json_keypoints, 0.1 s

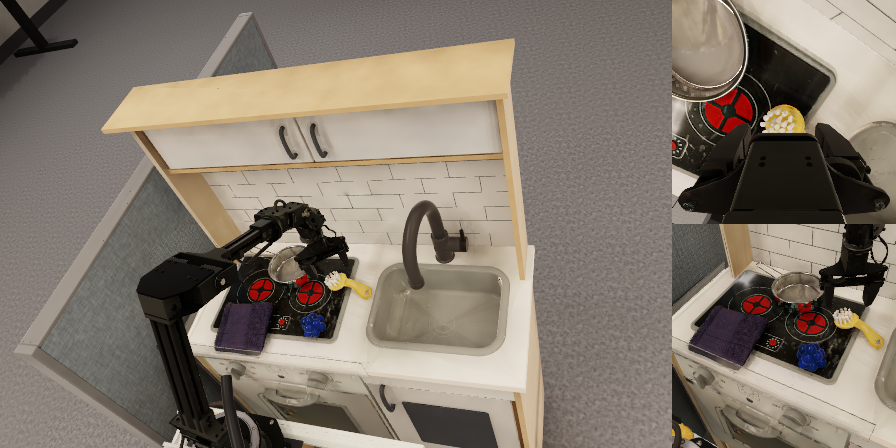R 366 -46 61, 2 1 -100, 55 -84 0, 56. Camera -181 -508 852, 58 42 -70, 29 -90 -31
{"arm": {"points": [363.0, -47.1, 181.4, 344.8, -14.2, 61.3, 386.4, -77.9, 61.6]}}

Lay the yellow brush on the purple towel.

{"arm": {"points": [362.8, -50.1, 177.3, 343.5, -17.7, 57.2, 385.6, -80.9, 57.4]}}
